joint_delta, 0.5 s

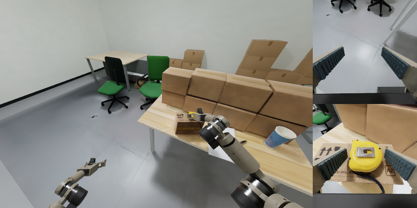R joints 154 -101 55 70 -7 -77 -143, 704 -280 167, 78 3 -62, 3 -100 0, 75. L joints -83 -91 108 -99 24 41 -28, 511 428 -129, 68 -1 -74, 1 -100 2, 76. Base. Camera 166 -2 686, 79 0 -61, -1 -100 0

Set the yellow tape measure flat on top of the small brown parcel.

R507498503532503460492501 B500500500
